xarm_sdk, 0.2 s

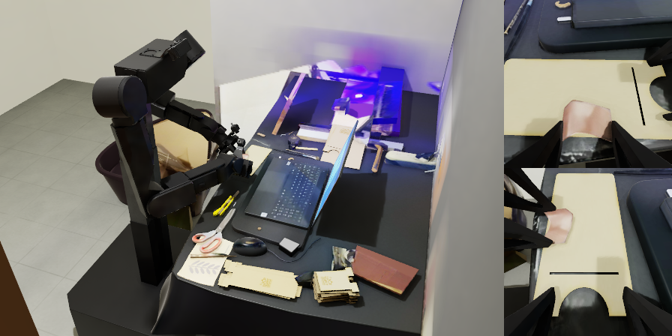R 228 195 13, 5 76 -65, 100 -6 1, 65. L 180 283 13, 81 -2 -59, -3 -100 -2, 45. Camera 803 -1221 1063, -29 77 -56, 93 35 0
right.set_servo_cartesian([227.6, 194.9, 12.7, 179.2, -49.4, 87.1])
right.set_gripper_position(550)
left.set_servo_cartesian([179.8, 282.6, 12.9, -178.3, -53.9, -3.3])
left.set_gripper_position(387)

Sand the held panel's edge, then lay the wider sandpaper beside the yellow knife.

right.set_servo_cartesian([226.5, 191.1, 4.9, 179.8, -47.7, 86.4])
right.set_gripper_position(557)
left.set_servo_cartesian([173.9, 266.2, 8.8, -179.3, -54.1, -2.8])
left.set_gripper_position(352)
